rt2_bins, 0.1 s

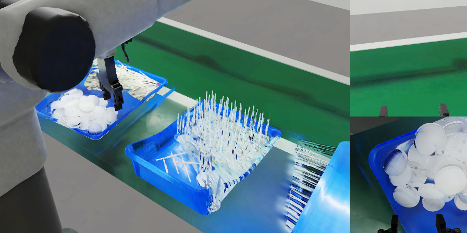R 327 34 73, 4 -1 -100, 29 96 0, 50. L 561 223 105, 94 -14 -32, -15 -99 -1, 70. Camera -206 -564 634, 63 47 -62, 60 -80 1

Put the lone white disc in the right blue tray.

0 128 132 127 129 128 129 70 128 128 128 128 128 128 0
